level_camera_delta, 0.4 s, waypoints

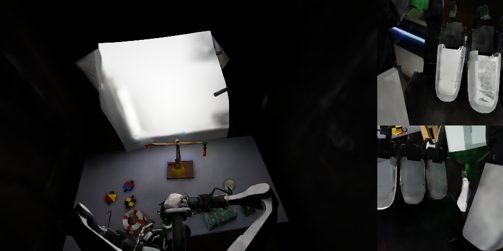R -134 1105 301, -48 37 -80, 86 0 -52, 46, tips 43 102 67, 45 31 75, 27 72 3, 40 72 -13, 54 69 -27. L -164 1163 253, 38 70 60, 84 0 -54, 17, tips 30 -85 65, 28 -40 68, 28 -67 7, 43 -64 -4, 59 -60 -15. Camera 1175, -2 76 65, 100 3 0

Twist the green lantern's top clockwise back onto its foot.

R503510496501499499480t500500500i500500500 L500500500500500500483t500500500i500500500
